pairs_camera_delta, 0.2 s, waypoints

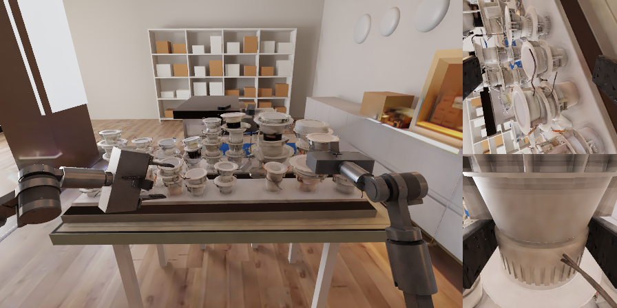R 323 -12 793, 0 -29 96, 100 0 0, 64. L -211 86 700, 58 13 81, -27 96 4, 94. Base. Camera 487, -1 -93 -38

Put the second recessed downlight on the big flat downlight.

R: position x=+0 y=+6 z=+23 rotation rx=-0.4 ry=+0.1 rz=-0.1 grip=-41 | L: position x=+0 y=+0 z=+0 | base forward=+0 left=+0 turn_left=+0.0
